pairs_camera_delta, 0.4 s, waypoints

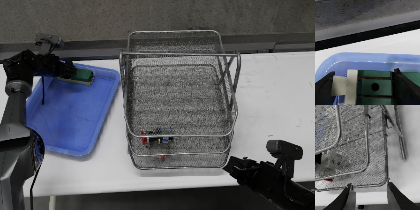R 185 135 655, -42 -24 88, 83 28 48, 36. L -310 -121 929, 14 -9 99, 98 17 -12, 60. Camera 735, 0 -58 -82

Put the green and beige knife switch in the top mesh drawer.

R: position x=-4 y=-8 z=-6 rotation rx=+3.4 ry=-0.5 rz=-2.6 grip=-1 | L: position x=+6 y=-8 z=-53 rotation rx=-1.0 ry=-0.9 rz=+0.6 grip=-40
